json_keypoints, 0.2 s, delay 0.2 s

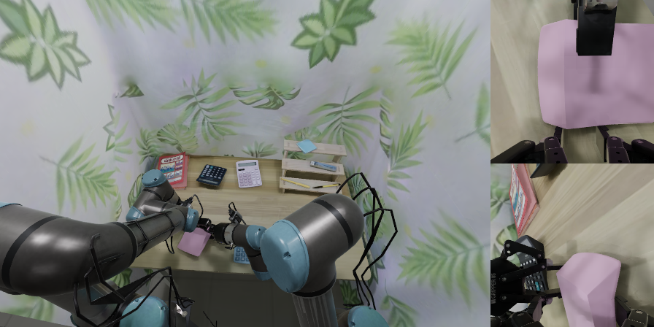R 327 215 63, 31 72 -62, -24 -57 -78, 79. L 369 296 22, -10 -23 -97, -91 41 0, 41. Camera -65 48 986, 63 0 -77, 3 -100 2
{"right": {"points": [289.7, 128.5, 137.7, 339.0, 243.2, 102.0, 314.8, 186.3, 24.2]}, "left": {"points": [381.0, 324.1, 137.8, 340.9, 308.8, 21.7, 396.3, 284.2, 21.6]}}

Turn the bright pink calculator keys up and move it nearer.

{"right": {"points": [295.2, 138.0, 148.3, 338.2, 238.1, 92.8, 326.9, 211.6, 56.0]}, "left": {"points": [380.5, 323.9, 137.6, 340.7, 308.5, 21.5, 395.4, 284.2, 21.4]}}
